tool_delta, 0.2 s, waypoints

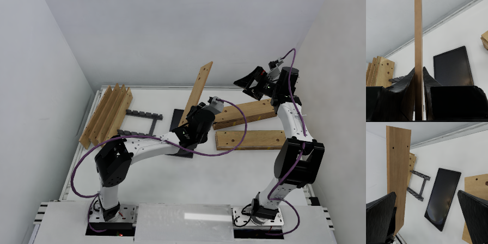R 253 655 649, -60 25 76, 61 77 22, 92. L 43 698 563, 5 14 99, 81 58 -12, 8. Camera 972, -1 82 57, 100 1 0

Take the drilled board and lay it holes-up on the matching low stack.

R500500500500500500501 L500499500500500499492
